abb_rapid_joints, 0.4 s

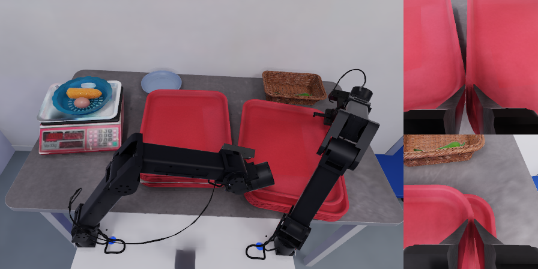R joints -33 109 86 -29 -15 -17, 442 -533 123, 60 -11 -79, -19 -98 0, 9. L joints -82 124 104 -50 -45 -62, 201 -153 130, 72 -12 -68, -17 -99 -1, 11. Camera -273 -23 840, 65 -1 -76, 3 -100 4
T_ROB_R: MoveAbsJ [-33.4,109.2,85.7,-29.3,-14.9,-16.8], vmax, fine, tool0;
T_ROB_R: g_MoveTo 9.2;
T_ROB_L: MoveAbsJ [-82.0,123.7,104.0,-50.5,-45.3,-62.1], vmax, fine, tool0;
T_ROB_L: g_MoveTo 11.0;

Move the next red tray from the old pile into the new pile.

T_ROB_R: MoveAbsJ [-39.4,115.7,84.7,-21.7,-19.6,-22.1], vmax, fine, tool0;
T_ROB_R: g_MoveTo 0.0;
T_ROB_L: MoveAbsJ [-83.6,136.6,114.5,-48.5,-47.0,-63.6], vmax, fine, tool0;
T_ROB_L: g_MoveTo 0.0;
